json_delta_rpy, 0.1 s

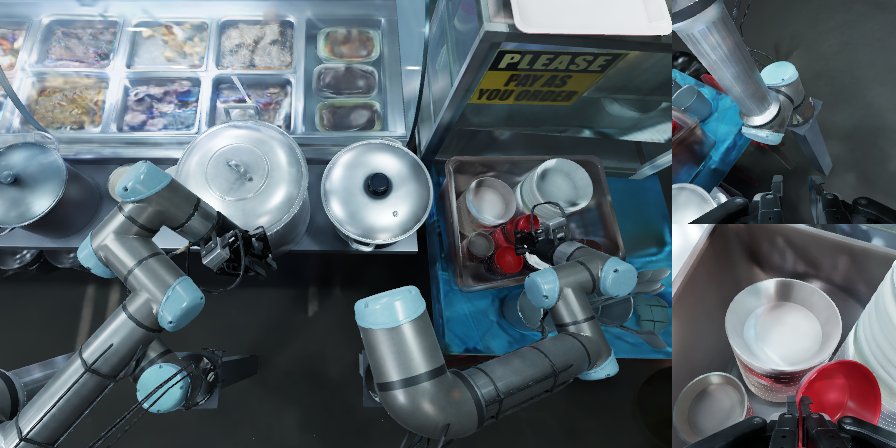R 389 -649 258, 54 15 -83, 34 -94 5, 4. L 261 13 457, -32 -55 -77, -54 78 -32, 26. Camera 112 -132 1242, 30 -1 -95, -1 -100 0

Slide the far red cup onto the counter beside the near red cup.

{"right": {"position": {"x": -1.2, "y": -1.0, "z": 3.5}, "grip": 0.00}}
